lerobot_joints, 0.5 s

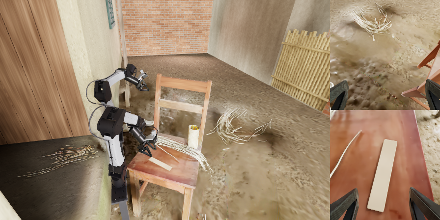R joints 58 89 50 -55 42 94, 215 -101 83, 53 -41 -74, -57 -82 4, 64. L joints 53 69 74 -53 40 35, 269 404 305, 82 1 -57, 2 -100 1, 98. Camera 93 -905 847, 21 84 -50, 97 -24 0
{"right_j1.pos": 58.0, "right_j2.pos": 89.2, "right_j3.pos": 49.9, "right_j4.pos": -55.5, "right_j5.pos": 41.7, "right_j6.pos": 93.5, "right_grip.pos": 65, "left_j1.pos": 52.5, "left_j2.pos": 69.0, "left_j3.pos": 74.2, "left_j4.pos": -53.2, "left_j5.pos": 40.5, "left_j6.pos": 34.8, "left_grip.pos": 100}

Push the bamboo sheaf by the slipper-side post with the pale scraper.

{"right_j1.pos": 62.6, "right_j2.pos": 101.1, "right_j3.pos": 55.3, "right_j4.pos": -60.4, "right_j5.pos": 45.1, "right_j6.pos": 112.0, "right_grip.pos": 59, "left_j1.pos": 52.5, "left_j2.pos": 69.0, "left_j3.pos": 74.2, "left_j4.pos": -53.2, "left_j5.pos": 40.5, "left_j6.pos": 34.8, "left_grip.pos": 100}
